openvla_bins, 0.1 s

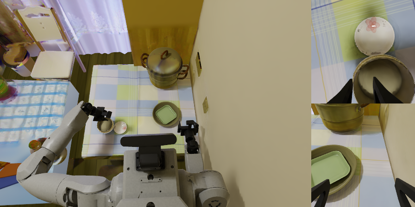R 211 129 1295, -4 -65 76, 100 -5 1, 89. L -345 104 1344, 43 38 82, -19 92 -33, 27. Camera 1377, -1 -45 -89

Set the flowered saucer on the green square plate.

128 128 128 128 128 128 252 135 136 124 137 129 128 79
